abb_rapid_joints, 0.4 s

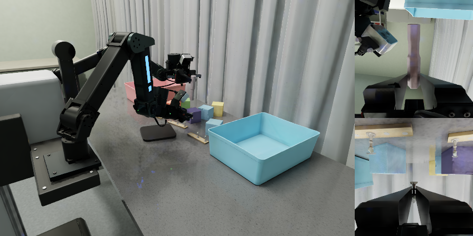R joints 25 138 55 61 25 9, 496 -97 87, 93 -2 -36, 3 100 0, 5. L joints -17 158 121 40 81 -7, 513 -86 244, -15 -99 1, 99 -15 -6, 22. Camera -80 -836 470, 52 76 -39, 82 -57 -1
T_ROB_R: MoveAbsJ [24.9,137.7,55.3,60.9,24.7,8.9], vmax, fine, tool0;
T_ROB_R: g_MoveTo 4.8;
T_ROB_L: MoveAbsJ [-17.2,158.0,121.4,40.3,81.2,-6.9], vmax, fine, tool0;
T_ROB_L: g_MoveTo 21.8;

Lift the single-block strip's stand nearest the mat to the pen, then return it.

T_ROB_R: MoveAbsJ [25.6,136.4,55.4,65.2,25.4,6.4], vmax, fine, tool0;
T_ROB_R: g_MoveTo 0.0;
T_ROB_L: MoveAbsJ [-17.2,158.0,121.3,40.4,81.6,-6.9], vmax, fine, tool0;
T_ROB_L: g_MoveTo 0.0;
